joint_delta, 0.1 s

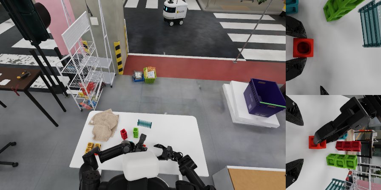R joints -4 -43 32 -94 -23 -4 41, 398 -80 49, 32 87 -38, 94 -35 1, 77. L joints -42 29 -67 -104 98 39 67, 428 2 34, 47 -16 -87, -34 -94 -1, 44. Camera -74 -26 1335, 66 4 -75, 8 -100 1

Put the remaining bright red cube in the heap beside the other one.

R500500500500500500500501 L496506506481523505523476
